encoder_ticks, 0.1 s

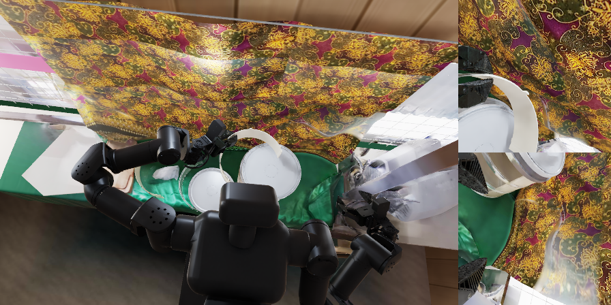R joints 35 -8 -59 -139 -5 44 73, 261 -446 360, 75 30 -59, 35 -94 -4, 95. L joints -69 68 -67 -140 105 39 38, 420 56 450, 59 -52 -62, -66 -75 1, 7. Camera -32 41 1500, 34 2 -94, 12 -99 2
2444,1963,1377,471,1991,2552,2880,95,1266,2820,1285,459,3243,2490,2479,7

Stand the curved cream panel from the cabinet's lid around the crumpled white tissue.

2444,1963,1377,471,1991,2552,2880,95,1280,2909,1295,439,3217,2474,2413,0
